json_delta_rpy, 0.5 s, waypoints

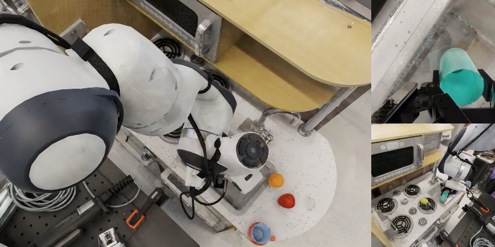R 547 -144 63, 2 22 -98, 76 63 15, 48. Camera 332 -240 960, 26 26 -93, 70 -71 0

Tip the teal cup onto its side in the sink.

{"arm": {"position": {"x": 6.6, "y": 6.0, "z": -3.3}, "rotation": {"roll": 14.4, "pitch": 12.9, "yaw": -17.8}, "grip": 0.09}}
